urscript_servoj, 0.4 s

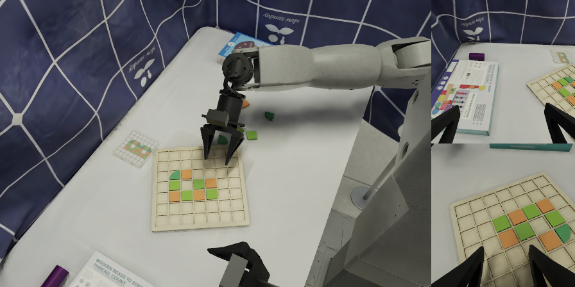R joints -10 -19 31 93 13 -18 73, 459 54 69, -12 80 -59, 99 11 -5, 47. L joints -45 3 19 -135 11 23 11, 353 336 177, 93 0 -36, 1 -100 1, 89. Camera 274 453 757, 24 -52 -82, -90 -43 0
servoj([-0.1807, -0.3232, 0.5411, 1.6222, 0.2207, -0.3104, 1.2755]) # right
rq_move(120) # right
servoj([-0.7800, 0.0508, 0.3249, -2.3496, 0.1993, 0.4027, 0.1972]) # left
rq_move(2) # left

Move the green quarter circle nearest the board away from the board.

servoj([-0.0101, -0.3114, 0.3767, 1.7272, 0.2527, -0.3796, 1.2100]) # right
rq_move(118) # right
servoj([-0.7831, 0.0497, 0.3325, -2.3463, 0.2035, 0.3931, 0.2002]) # left
